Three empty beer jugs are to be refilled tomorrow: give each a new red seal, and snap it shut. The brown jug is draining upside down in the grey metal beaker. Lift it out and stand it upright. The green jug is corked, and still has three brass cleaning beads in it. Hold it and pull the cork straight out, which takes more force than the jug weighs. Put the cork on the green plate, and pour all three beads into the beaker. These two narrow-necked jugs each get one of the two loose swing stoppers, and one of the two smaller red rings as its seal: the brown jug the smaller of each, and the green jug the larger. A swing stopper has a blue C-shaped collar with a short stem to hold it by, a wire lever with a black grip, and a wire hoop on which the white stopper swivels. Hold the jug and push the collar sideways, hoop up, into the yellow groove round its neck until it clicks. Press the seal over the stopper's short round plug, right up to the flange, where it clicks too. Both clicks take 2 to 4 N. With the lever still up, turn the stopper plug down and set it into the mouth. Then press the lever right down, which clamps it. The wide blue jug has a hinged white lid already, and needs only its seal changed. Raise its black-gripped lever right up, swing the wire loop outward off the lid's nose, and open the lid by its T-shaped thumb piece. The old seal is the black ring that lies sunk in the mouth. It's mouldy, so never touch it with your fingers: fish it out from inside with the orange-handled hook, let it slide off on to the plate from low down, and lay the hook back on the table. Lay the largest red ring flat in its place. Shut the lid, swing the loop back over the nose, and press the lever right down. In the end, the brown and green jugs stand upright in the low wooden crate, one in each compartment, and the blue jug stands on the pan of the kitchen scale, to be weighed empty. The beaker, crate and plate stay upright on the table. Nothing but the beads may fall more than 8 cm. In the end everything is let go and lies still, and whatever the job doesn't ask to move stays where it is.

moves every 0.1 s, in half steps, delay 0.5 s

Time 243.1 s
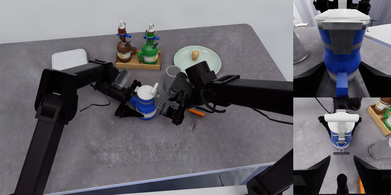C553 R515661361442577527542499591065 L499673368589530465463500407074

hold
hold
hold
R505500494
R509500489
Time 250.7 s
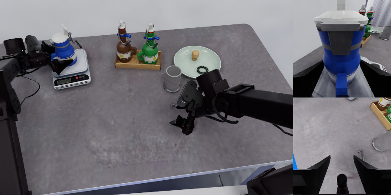C553 R521661353442577526540499592065 L415663430576529558561501421087

L491498492
L478494481
L464484475
L447470467507502502500
L445466462507502502500
L449470459
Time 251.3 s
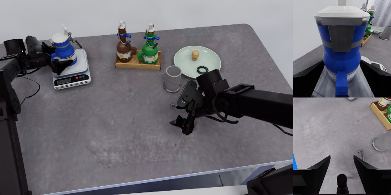C553 R521661353442577526540499592065 L415665429576530558561499421087

L451470460
L464472469506504498500
L472474477506504498500
L488478487506504498500
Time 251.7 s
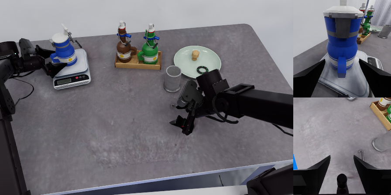C553 R521661353442577526540499592065 L407663424575531559562499422087

L496482493
L499484496
L497484497
L497484497
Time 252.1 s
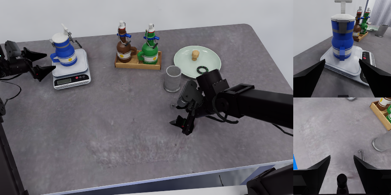C553 R521661353442577526540499592065 L400661418575532558562499421087

L497484497
L498486499
L498490499
L500496500
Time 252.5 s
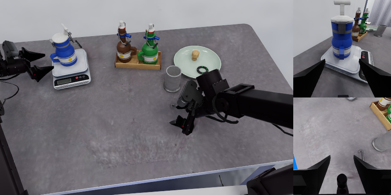C553 R521661353442577526540499592065 L400661418575532558561499421087

hold
hold
hold
hold
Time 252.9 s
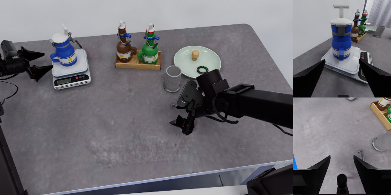C553 R521661353442577526540499592065 L399659418576530558561500421087

hold
hold
hold
hold
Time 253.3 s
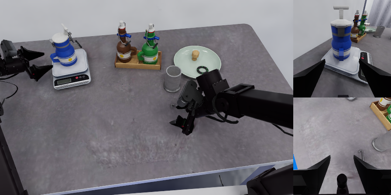C553 R521661353442577526540499592065 L399659418576530558561500420087

hold
hold
hold
hold
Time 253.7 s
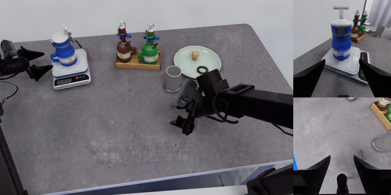C553 R521661353442577526540499592065 L399659418576530558561500420087

hold
hold
hold
hold
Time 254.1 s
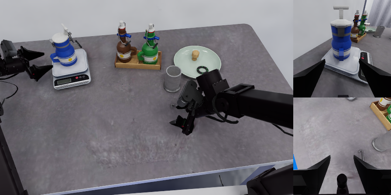C553 R521661353442577526540499592065 L399659418576530558561500420087

done
